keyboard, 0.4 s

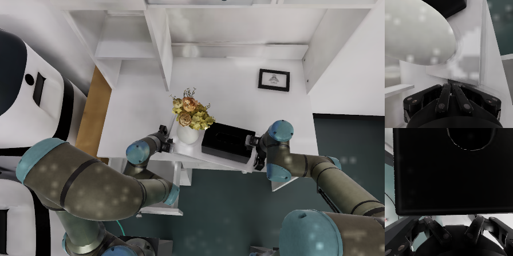R 241 1049 307, -6 100 2, 28 0 96, 88. L -173 1041 412, 20 82 53, -22 57 -79, 1. Camera 1057, -5 92 40, 100 5 0

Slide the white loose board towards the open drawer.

R> a1 s9 q7 L> a10 s60 q7
